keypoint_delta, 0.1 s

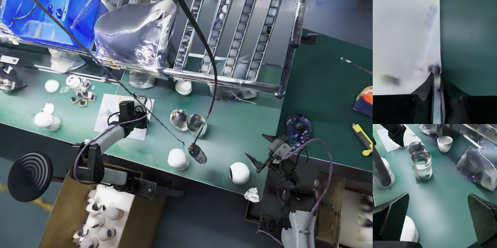R 41 883 198, -71 5 70, 70 0 71, 87. L -474 1120 407, 11 84 54, 98 1 -22, 9. Camera 1259, -22 92 31, 97 23 0

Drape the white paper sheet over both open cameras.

R500500500497500497503500503 L498497498493498505509499501
